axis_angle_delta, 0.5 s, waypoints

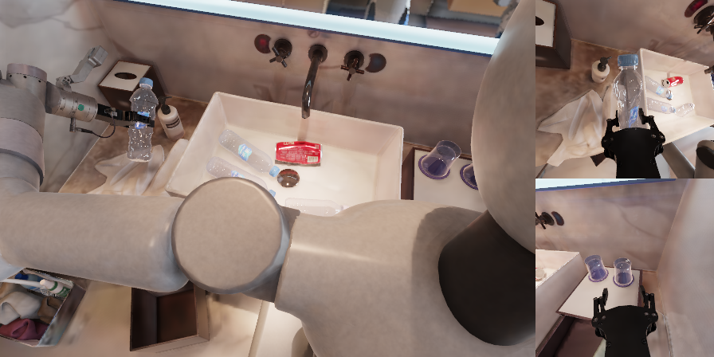R 356 -337 195, 93 22 -29, 23 -97 0, 71. L 338 615 231, 51 -35 -79, 0 -91 41, 44. Camera -95 159 804, 51 13 -85, 24 -97 -1

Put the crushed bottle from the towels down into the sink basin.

left position: 8.9 -11.5 4.0; rotation: 0.06 -0.16 -0.98 13.5; gripper: 0.0
